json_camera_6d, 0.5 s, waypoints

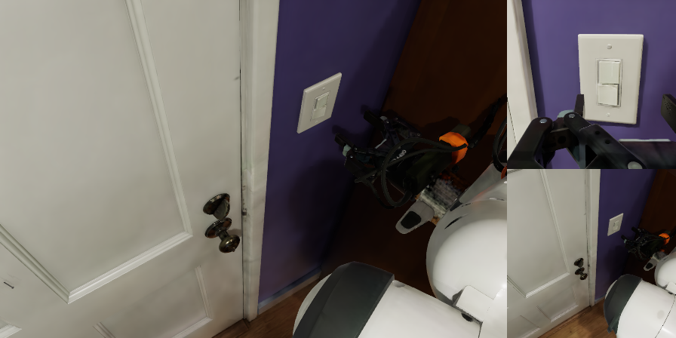R 178 -78 849, -68 -62 39, 73 -56 39, 75. Camera 780, 2 -54 -84
{"arm": {"position": [0.178, -0.078, 0.849], "rotation": [0.026, -0.548, -0.836, 0.732, -0.559, 0.389], "gripper": 0.075}}

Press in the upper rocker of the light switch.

{"arm": {"position": [0.179, -0.053, 0.833], "rotation": [0.014, -0.536, -0.844, 0.717, -0.583, 0.382], "gripper": 0.088}}
